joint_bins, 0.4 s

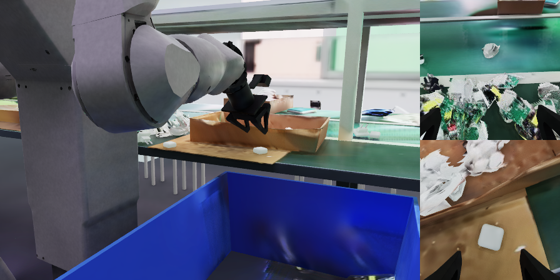R joints 34 -16 5 129 -43 -48 -42, 350 -245 71, 59 -12 -80, -22 -98 -1, 53. L joints -30 3 4 -126 3 25 0, 450 264 161, 94 5 -34, 4 -100 -3, 89. Camera -496 -616 231, 84 50 -20, 51 -86 0

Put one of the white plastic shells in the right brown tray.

128 129 129 128 128 128 127 149 128 128 128 128 128 128 128 252
